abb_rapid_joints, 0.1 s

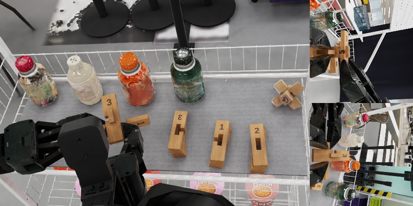R joints -22 -30 54 -122 -58 35 -55, 486 24 180, 85 29 -43, 33 -94 1, 24. L joints -27 39 -55 -68 41 -29 -44, 509 58 147, 33 -94 -7, -94 -32 -14, 8. Camera 151 -202 733, 56 24 -79, 14 -97 -19
T_ROB_R: MoveAbsJ [-21.7,-29.6,54.2,-122.5,-57.9,34.7,-55.1], vmax, fine, tool0;
T_ROB_R: g_MoveTo 24.4;
T_ROB_L: MoveAbsJ [-27.4,38.7,-54.8,-67.5,40.6,-28.7,-43.5], vmax, fine, tool0;
T_ROB_L: g_MoveTo 7.7;

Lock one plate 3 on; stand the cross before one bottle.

T_ROB_R: MoveAbsJ [-22.4,-28.5,53.6,-122.6,-59.0,37.7,-56.9], vmax, fine, tool0;
T_ROB_R: g_MoveTo 0.0;
T_ROB_L: MoveAbsJ [-27.4,38.5,-54.8,-67.1,40.6,-28.8,-43.6], vmax, fine, tool0;
T_ROB_L: g_MoveTo 0.0;
